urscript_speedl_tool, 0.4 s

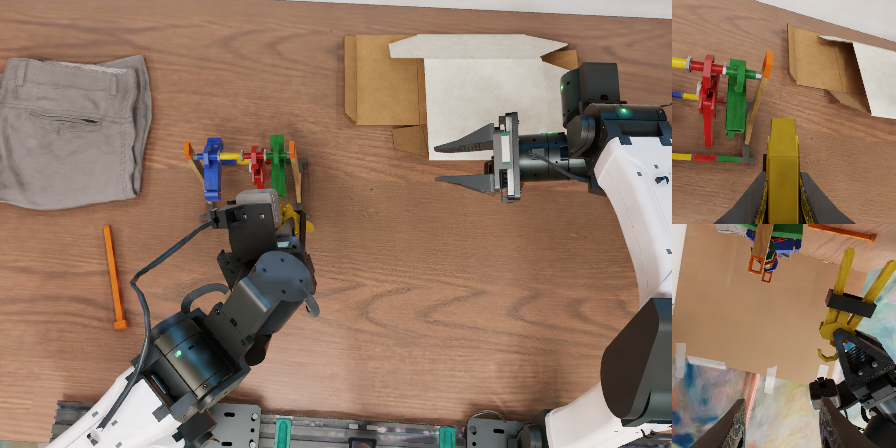R 132 660 282, -97 25 5, 2 26 -97, 35. L -66 686 208, 17 55 82, 96 -27 -2, 14. Camera 921, 0 96 30, 100 0 0

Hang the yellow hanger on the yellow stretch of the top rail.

speedl(in_tool([0.000, 0.002, -0.001, 0.00, 0.00, 0.00]), a=5) # right
rq_move(158) # right
speedl(in_tool([-0.075, -0.176, 0.085, 0.33, -0.19, 0.32]), a=5) # left
rq_move(255) # left
